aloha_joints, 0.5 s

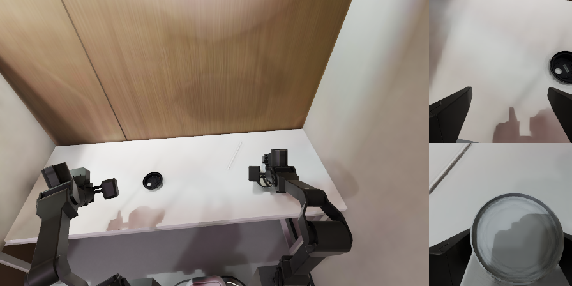R joints -6 93 47 -1 0 0, 411 -290 74, 69 -6 -72, -10 -100 -1, 70. L joints 26 70 54 -34 11 12, 316 371 173, 66 11 -75, 17 -98 1, 75. Camera -100 -25 800, 70 -5 -72, -8 -100 -1
[0.458, 1.226, 0.949, -0.589, 0.198, 0.213, 0.87, -0.103, 1.615, 0.824, -0.011, -0.005, 0.006, 0.81]

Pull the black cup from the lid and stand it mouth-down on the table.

[0.458, 1.226, 0.949, -0.589, 0.198, 0.213, 0.88, -0.100, 1.626, 0.809, 0.011, 0.002, 0.009, 0.78]
